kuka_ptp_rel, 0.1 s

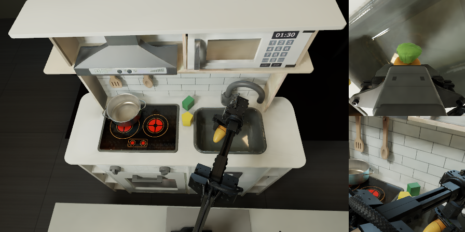R joints -23 26 -16 10 89 7, 352 -123 66, -6 22 -97, -53 -83 -16, 37. Camera 0 -1 797, 49 5 -87, -1 -100 -7

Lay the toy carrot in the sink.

PTP_REL {A1 -0.42, A2 1.10, A3 -0.33, A4 -0.06, A5 -0.57, A6 -0.33}
GRIP(0.0)
